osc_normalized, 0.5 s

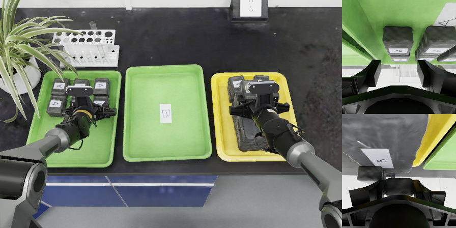R 432 -223 152, 81 4 -59, -7 100 -2, 53. L 450 268 76, 75 1 -66, -1 100 0, 62. Camera -25 6 896, 48 1 -88, 2 -100 -1

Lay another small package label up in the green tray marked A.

[0.002, -0.003, 0.003, 0.006, -0.002, 0.002, 0.73, 0.000, 0.000, 0.000, 0.000, 0.000, 0.000, -0.45]
